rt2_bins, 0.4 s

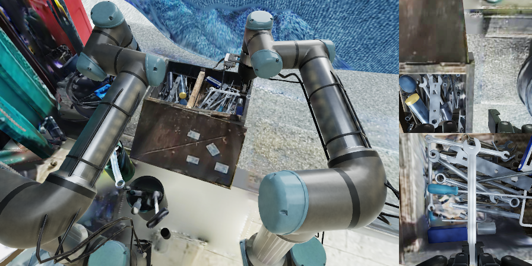R 546 -163 344, 0 -1 -100, 94 -33 0, 10. L 603 220 407, 28 -9 -96, 32 95 0, 37. Camera -80 30 1059, 54 -2 -84, -4 -100 -1

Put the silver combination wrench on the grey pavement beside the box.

0 109 46 126 126 128 128 255 128 128 128 128 128 128 149
